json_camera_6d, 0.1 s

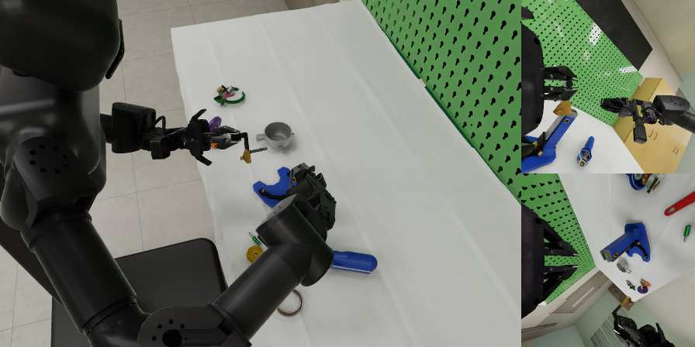R 122 5 969, 16 -46 87, -69 -69 -23, 16. L -64 -90 1033, 96 0 -27, 8 96 28, 14. Camera 1050, 0 -61 -79
{"right": {"position": [0.122, 0.005, 0.969], "rotation": [-0.707, 0.563, 0.428, -0.688, -0.688, -0.231], "gripper": 0.016}, "left": {"position": [-0.064, -0.090, 1.033], "rotation": [-0.258, 0.290, -0.922, 0.076, 0.957, 0.280], "gripper": 0.014}}

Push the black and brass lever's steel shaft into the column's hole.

{"right": {"position": [0.122, 0.004, 0.969], "rotation": [-0.707, 0.563, 0.428, -0.688, -0.687, -0.233], "gripper": 0.016}, "left": {"position": [-0.054, -0.067, 1.029], "rotation": [-0.249, 0.349, -0.904, 0.115, 0.937, 0.330], "gripper": 0.000}}
